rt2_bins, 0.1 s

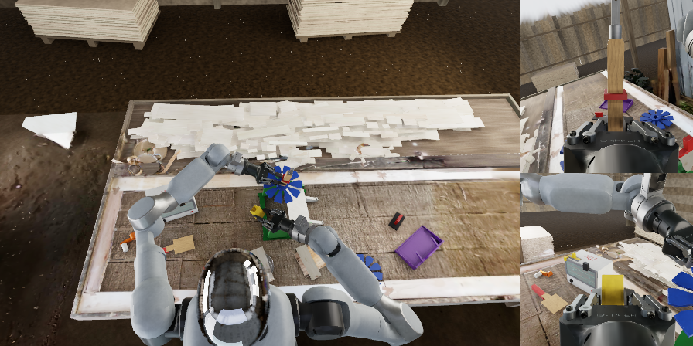R 403 -62 335, 57 74 -36, 80 -59 4, 32. L 524 -180 370, -24 -93 -28, -92 31 -25, 22. Camera -109 -34 1412, 54 -3 -84, -4 -100 2

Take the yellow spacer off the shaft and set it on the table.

0 129 132 118 123 134 125 255 128 128 128 128 128 128 255
